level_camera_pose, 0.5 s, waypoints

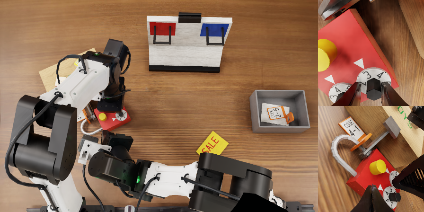R -156 837 211, -43 51 74, 39 -64 66, 0. L -137 863 308, 0 100 -1, 6 1 100, 19. Camera 910, -1 94 33, 100 1 0
R461709303457551574539436566000 L466716327500600499506501600019

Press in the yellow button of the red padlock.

R458708311481542589543422546000 L466715328499600501546500589006
